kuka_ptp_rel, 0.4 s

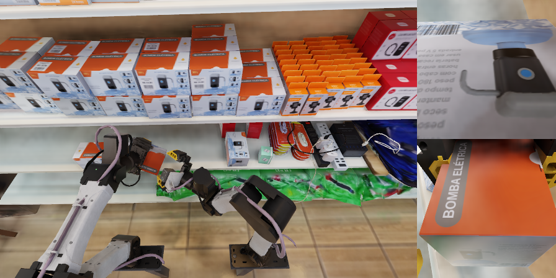R joints 47 94 30 67 -10 -42, 274 114 103, 53 84 5, 61 -42 67, 94. L joints -5 60 56 -38 2 -68, 313 198 132, 73 -9 -67, 58 -43 69, 70. Camera -111 -55 748, 62 0 -78, -1 -100 -1

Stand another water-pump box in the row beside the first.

R: PTP_REL {A1 0.64, A2 4.02, A3 5.76, A4 -1.74, A5 0.66, A6 -0.05}
L: GRIP(50.3)
